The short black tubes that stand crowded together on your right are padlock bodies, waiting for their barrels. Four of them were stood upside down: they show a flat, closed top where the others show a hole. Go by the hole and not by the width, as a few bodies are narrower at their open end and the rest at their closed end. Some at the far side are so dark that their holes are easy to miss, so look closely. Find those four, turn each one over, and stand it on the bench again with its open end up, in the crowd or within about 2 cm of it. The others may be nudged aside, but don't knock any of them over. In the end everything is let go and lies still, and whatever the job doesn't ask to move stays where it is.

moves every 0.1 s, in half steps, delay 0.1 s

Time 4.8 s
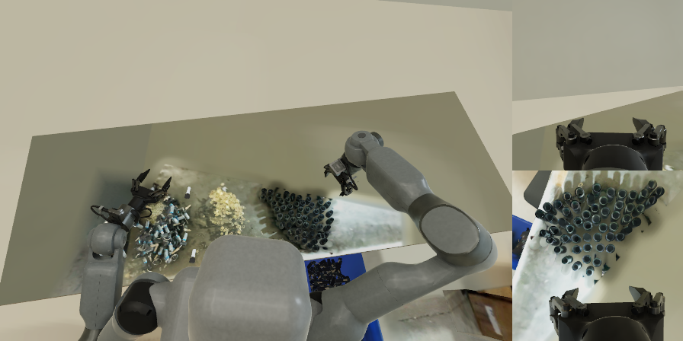C565 R578760351499600500447500585090e601638275 L417741359533528590594498466090e387750208

hold
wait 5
R494504494500506500460
R489510489500512500460
R481518479500522502460
R477522473500530502468
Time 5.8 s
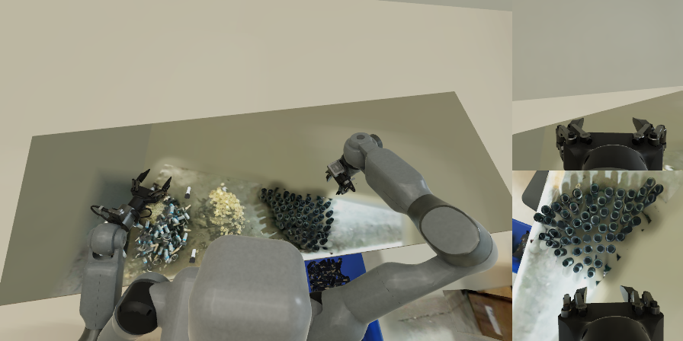C565 R577762349499600500456500590049e601638275 L417741359533528590594498466090e387750208

R472524467500532500480
R470526465500534500491
R470526463500534502500
R472526465500532502500
R472526465498534502500
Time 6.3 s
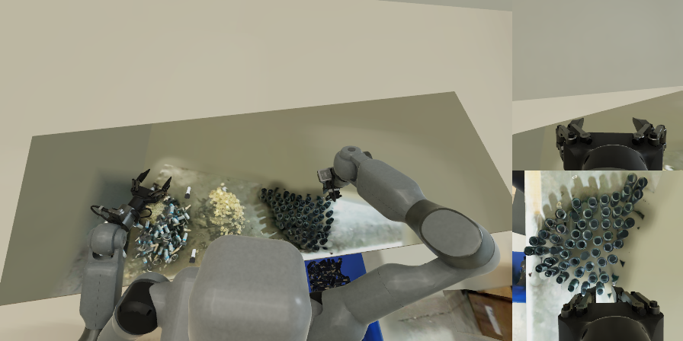C565 R571768342499600501483499598029e601638274 L417741359533528590594498466090e387750208

R470526465498534502500
R468528466500534500500
R468530464500532500500
R479520475498518502500e482486509
R483516479498516502500e471476512
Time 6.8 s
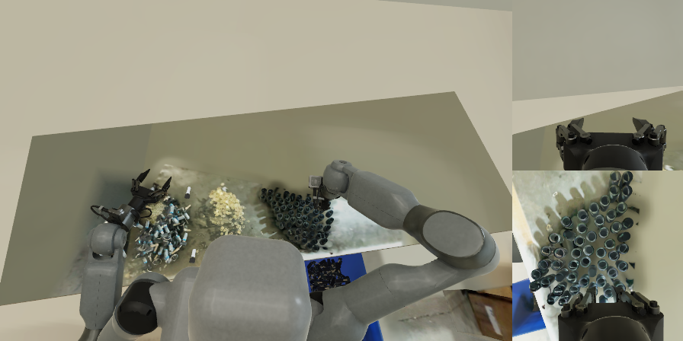C565 R563774334498600500514500599029e602639274 L417741359533528590594498466090e387750208

R491514482500520498500
R487516479500516498500
R489512487500510500500e471480512
R494514492e459472518
R508514498
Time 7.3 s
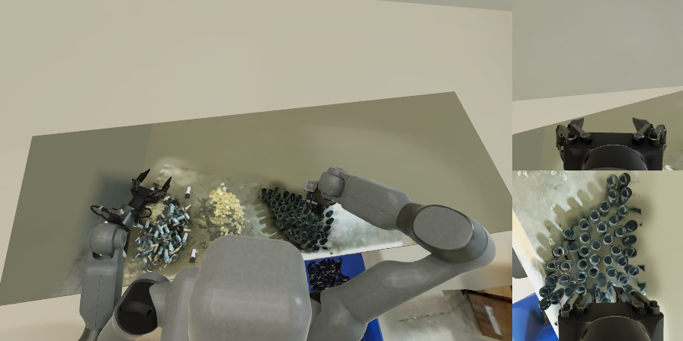C565 R560777331498600501525500597029e597636277 L417741359533528590594498466090e387750208

R504514498500502498500
R498514496e463482520
R498514496e453476522
R508512496
R504510498500502498500
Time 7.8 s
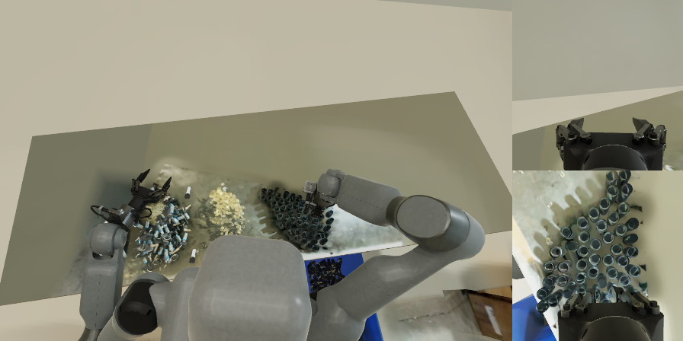C565 R560780331499600501526499596029e589631280 L417741359533528590594498466090e387750208

R500510496e473490515
R500508496e473490513
R506504496
hold
hold
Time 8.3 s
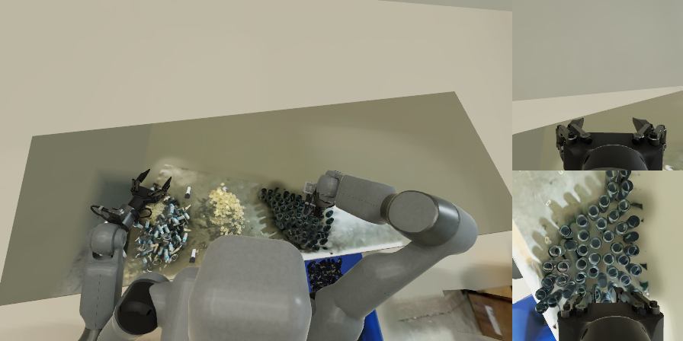C565 R561781330499600501527499596029e586630282 L417741359533528590594498466090e387750208

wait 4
R500504500
R498508500
R498510500
R498510502e477496515
R498510502e475494517
R506506500
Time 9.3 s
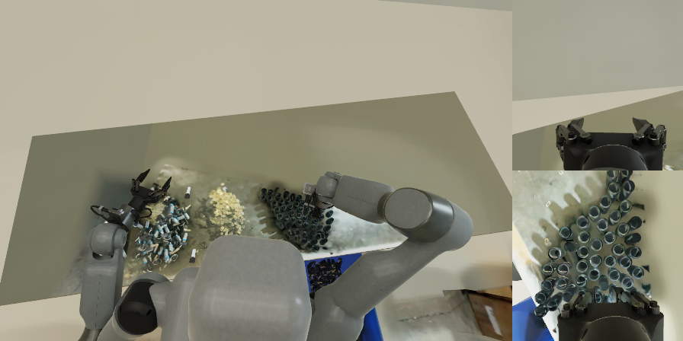C565 R560784330499600501527499596029e584630284 L417741359533528590594498466090e387750208

R502508500
R500510502
R500510502
R500510502
R498510502e491502512
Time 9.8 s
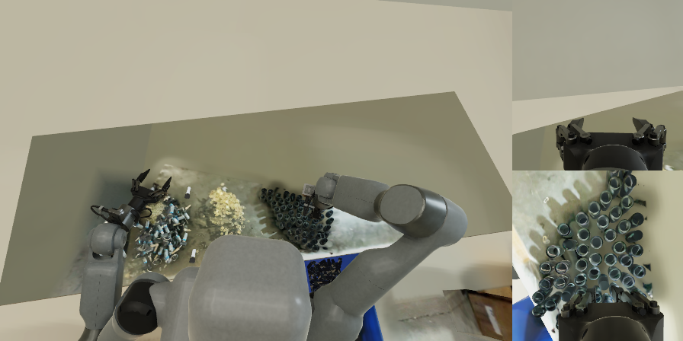C565 R561786330499600501527499596029e582631286 L417741359533528590594498466090e387750208

R498506502e488500509
R502506502
R502508502
R500510500
R500510500
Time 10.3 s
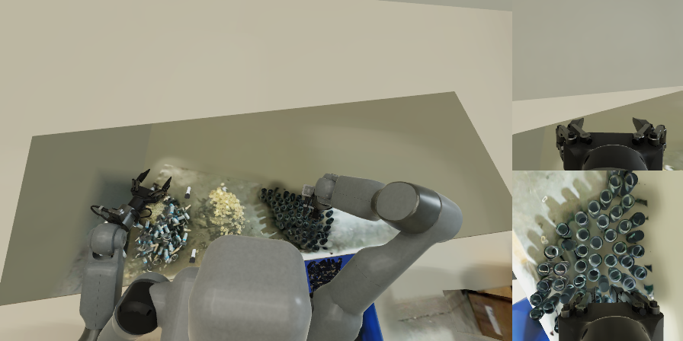C565 R560788330499600501527499596029e581631288 L417741359533528590594498466090e387750208

R500512502
R500508502
R498506502
R498508502
R498510502
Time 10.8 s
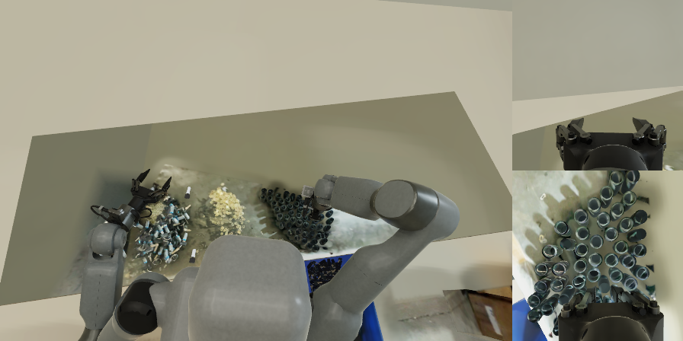C565 R561790330499600501527499596029e581633290 L417741359533528590594498466090e387750208

R498510502
R498510502
R498506502
R498502502
R498500504
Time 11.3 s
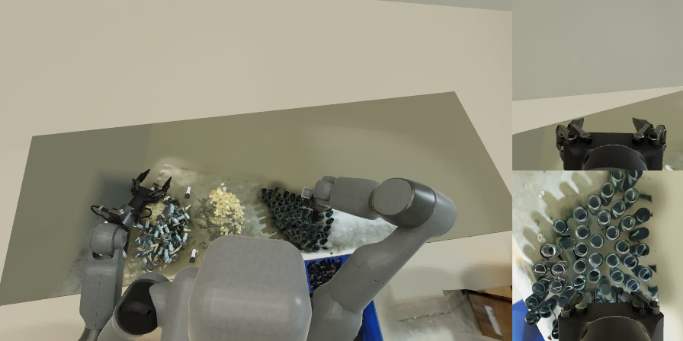C565 R561792330499600501527500596029e581634291 L417741359533528590594498466090e387750208

R496500504
hold
hold
hold
hold
R500500500500500500471
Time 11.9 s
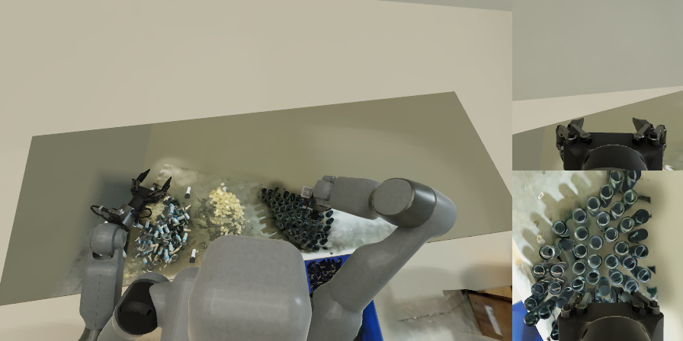C565 R560792330499600501527499596029e582634291 L417741359533528590594498466090e387750208

R500500500500500500471
R500500500500500500481
R500500500500500500481
R500500500500500500481
R500480500
R500458500
R502436502 Le470466492
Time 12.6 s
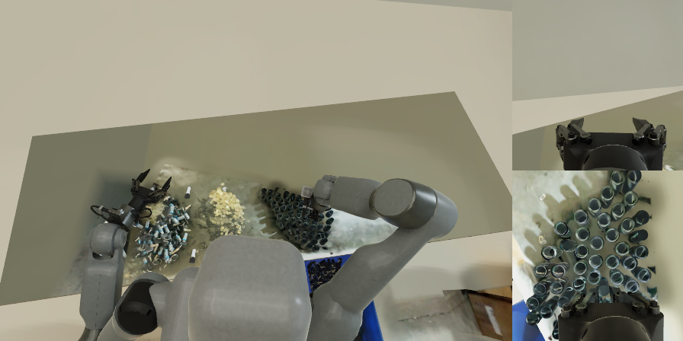C565 R560790330499600500527500596021e582633289 L417741359533528590594498466090e386750208

R504426502 Le459454488
R504442506 L500506498
R491446511508496502490
R474442509512492507490 Le466456494
R478454507510492505490 Le456444492
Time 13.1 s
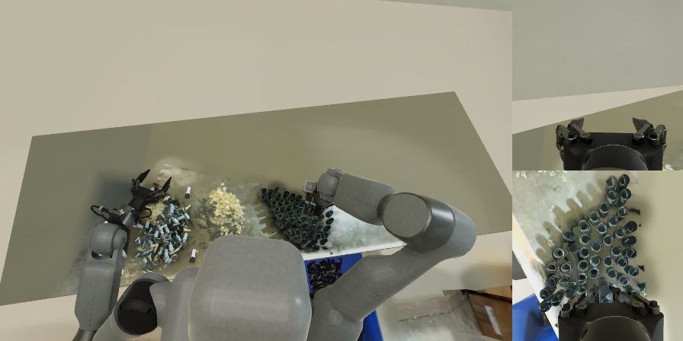C565 R558775331497600503525498597021e581625279 L417741359533528590594498466090e382745207

R469468512516490509490 L514506495496502494460
R447474513525484515490 L528502495493504486460
R437472513529482517490 L548504494489506477467e465464512
R437470513529480517490 L562506493484508471487e455456516
R437470513527480517490 L569514486480510471500
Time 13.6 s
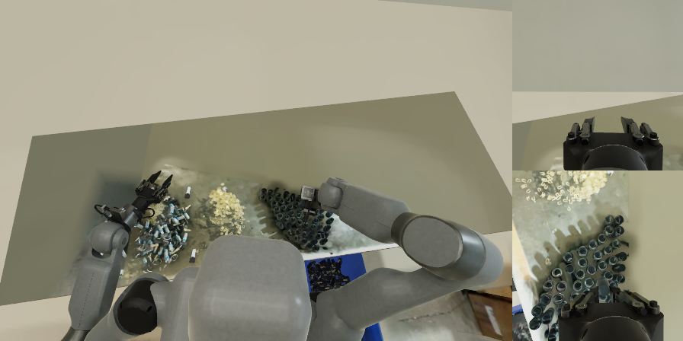C565 R547767335485596522514480597021e587623267 L424742358540529587592485463049e376739208

R439472513527482517490 L569512486480508469500
R442476511527482517490e550526469 L570508490482508467500e461468526
R448478509527482517490e555534473 L570510490482508467500e451452529
R452480506527482519490 L565522487478508469500
R460484504527484519490 L565522487476508469500
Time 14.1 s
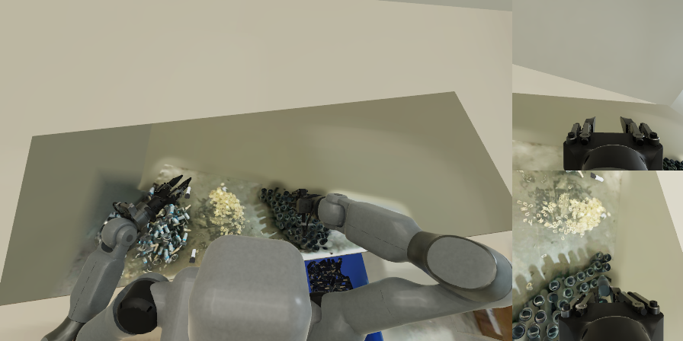C565 R532761339466585541501457590021e597628260 L442743354556527578579453460047e370735214

R468488504525484519490 L564518491478506469500e462466540
R472490501525482519490 L564520491478506469500e456460542
R478492503525484517490e559562483 L561530487474508469500
R478496501525484517490e561570483 L562526489476506469500
R476492501525484519490 L560524491476506469500
